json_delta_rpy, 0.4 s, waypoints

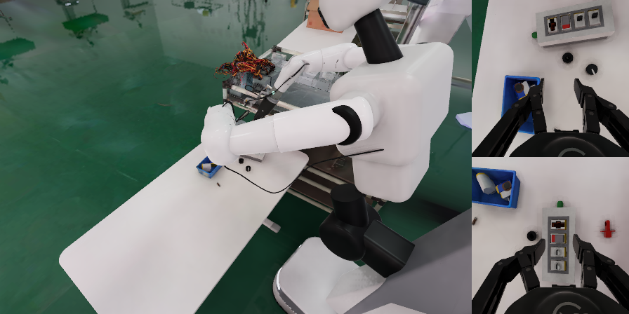R 547 -71 167, 33 30 -89, 38 -91 -17, 42. L 501 91 161, 28 -42 -86, -94 -29 -17, 44. Camera -136 689 997, 50 -49 -71, -69 -72 0

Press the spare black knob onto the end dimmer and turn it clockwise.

{"right": {"position": {"x": 17.3, "y": -31.0, "z": 49.3}, "rotation": {"roll": 4.4, "pitch": 2.9, "yaw": -1.1}}, "left": {"position": {"x": 9.5, "y": -62.1, "z": -109.1}, "rotation": {"roll": -7.7, "pitch": 7.4, "yaw": 16.0}, "grip": 0.45}}
